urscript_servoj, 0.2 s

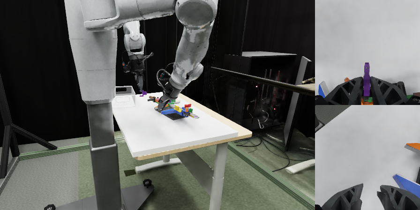R joints 7 -47 -45 -111 31 -5 33, 264 -42 104, -24 52 -82, 79 60 15, 23. L joints -51 -60 84 -143 21 0 -18, 220 154 150, 7 -17 -98, 10 98 -17, 7. Camera -75 -883 422, 33 89 -32, 94 -35 0
servoj([0.1241, -0.8170, -0.7817, -1.9347, 0.5393, -0.0959, 0.5745]) # right
rq_move(180) # right
servoj([-0.8834, -1.0438, 1.4587, -2.4938, 0.3650, -0.0030, -0.3208]) # left
rq_move(232) # left

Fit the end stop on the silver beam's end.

servoj([0.0387, -0.7958, -0.7025, -1.9018, 0.6737, 0.0096, 0.6093]) # right
rq_move(183) # right
servoj([-0.8170, -1.1195, 1.3833, -2.4898, 0.6060, 0.0296, -0.2571]) # left
rq_move(255) # left
